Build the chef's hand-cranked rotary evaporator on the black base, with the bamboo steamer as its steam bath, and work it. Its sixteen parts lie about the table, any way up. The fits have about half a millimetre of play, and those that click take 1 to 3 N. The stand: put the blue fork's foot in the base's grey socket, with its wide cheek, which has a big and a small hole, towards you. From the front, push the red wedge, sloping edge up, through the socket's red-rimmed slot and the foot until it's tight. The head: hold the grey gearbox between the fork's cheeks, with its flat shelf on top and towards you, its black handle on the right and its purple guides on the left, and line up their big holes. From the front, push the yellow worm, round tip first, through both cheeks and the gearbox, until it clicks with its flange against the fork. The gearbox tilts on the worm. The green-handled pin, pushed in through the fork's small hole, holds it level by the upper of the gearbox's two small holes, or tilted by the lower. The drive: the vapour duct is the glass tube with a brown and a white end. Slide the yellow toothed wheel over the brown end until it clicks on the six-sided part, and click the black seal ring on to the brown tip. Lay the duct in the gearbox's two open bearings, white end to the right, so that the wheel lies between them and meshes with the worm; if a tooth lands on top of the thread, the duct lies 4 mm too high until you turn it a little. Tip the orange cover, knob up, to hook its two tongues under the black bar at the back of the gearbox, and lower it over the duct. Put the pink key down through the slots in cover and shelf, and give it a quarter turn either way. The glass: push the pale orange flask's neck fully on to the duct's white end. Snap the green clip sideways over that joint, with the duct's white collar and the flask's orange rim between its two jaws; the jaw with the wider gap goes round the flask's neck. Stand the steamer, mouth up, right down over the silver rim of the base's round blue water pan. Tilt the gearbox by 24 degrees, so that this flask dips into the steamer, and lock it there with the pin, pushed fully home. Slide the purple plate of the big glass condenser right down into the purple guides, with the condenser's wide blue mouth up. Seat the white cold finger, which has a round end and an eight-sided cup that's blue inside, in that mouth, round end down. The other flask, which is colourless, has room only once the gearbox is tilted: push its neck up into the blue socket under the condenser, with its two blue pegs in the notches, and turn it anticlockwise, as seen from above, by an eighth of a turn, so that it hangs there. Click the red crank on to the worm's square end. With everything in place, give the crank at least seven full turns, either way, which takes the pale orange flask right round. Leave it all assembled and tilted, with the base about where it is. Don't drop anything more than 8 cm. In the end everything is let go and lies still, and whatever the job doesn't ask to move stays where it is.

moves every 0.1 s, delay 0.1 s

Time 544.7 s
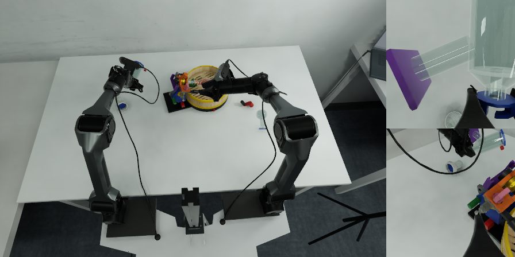C562 R502681386410539520529519594036 L419709420487583554590533471034

R491483459503491504500 L497481500510513510490
R491484457503491504500 L499479499511514511490
R492486459503491504500 L501476497512516512490
R493487463503492503500 L502474496513517513490
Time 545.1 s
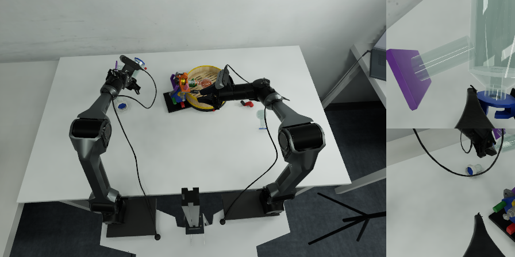C562 R500676374408536514521517596036 L419702419487575564581546462034

R495489470502494503500 L505475494513518513490
R496491474502495503500 L506475492513518513490
R497493482501496502500 L508477490513518513490
R498495488501497502500 L510477489513518513490
